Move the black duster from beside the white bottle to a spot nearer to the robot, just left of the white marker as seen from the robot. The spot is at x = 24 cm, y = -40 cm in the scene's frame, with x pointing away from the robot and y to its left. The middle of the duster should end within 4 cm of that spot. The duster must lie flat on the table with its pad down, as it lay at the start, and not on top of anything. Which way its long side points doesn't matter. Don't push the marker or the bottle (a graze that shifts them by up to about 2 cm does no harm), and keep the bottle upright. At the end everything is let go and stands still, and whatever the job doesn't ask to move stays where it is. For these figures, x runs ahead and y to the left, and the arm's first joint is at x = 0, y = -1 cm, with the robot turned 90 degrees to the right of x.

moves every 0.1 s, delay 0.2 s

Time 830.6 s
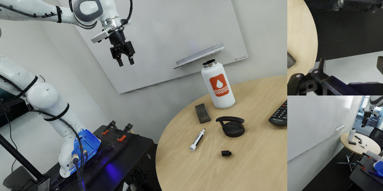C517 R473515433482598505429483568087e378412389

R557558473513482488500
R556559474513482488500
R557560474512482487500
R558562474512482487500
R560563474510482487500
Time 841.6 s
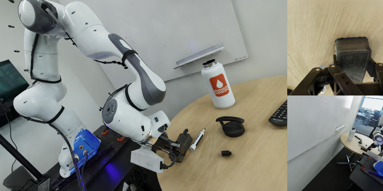C517 R483606369527591530425500566048e443443394

R499500500500500500510
hold
R501498500
R501498500
R501498500
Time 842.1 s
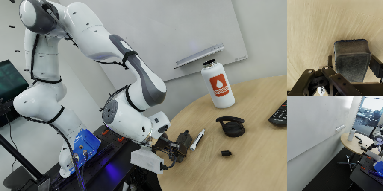C517 R483607369527592530425500566064e443443394

R501498500
R500498500
R500498500
R500498501
R498494501
R496489502
R495482502
R494475502
R493465503
R492457503
R492449504
R491444506
R491445506500500503523
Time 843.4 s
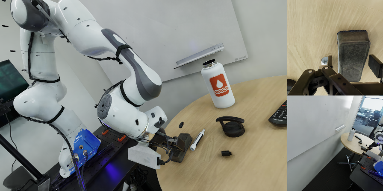C517 R484599368529591531425502566064e438438393

R490448507500500503523
R489458507500501503521
R489468506499501503511
R489480505
R489489505499500503500
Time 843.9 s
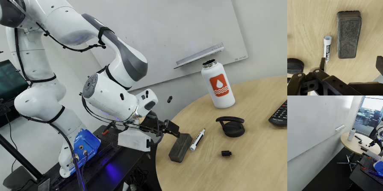C517 R485584368529590532425501566085e426427394

R490495504499500503500
R491498502498500503500
R492498502498500503500
R493497501498500503500
R494497502499500503500
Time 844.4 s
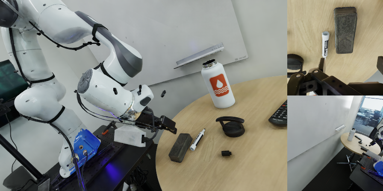C517 R484580369529590532425501566087e422424394

R496497501
R498497501
hold
hold
hold
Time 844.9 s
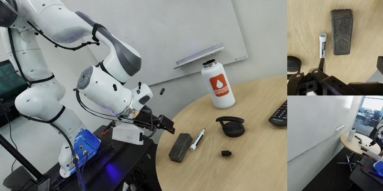C517 R482579369527591531425500566087e421423395

hold
hold
hold
hold
hold
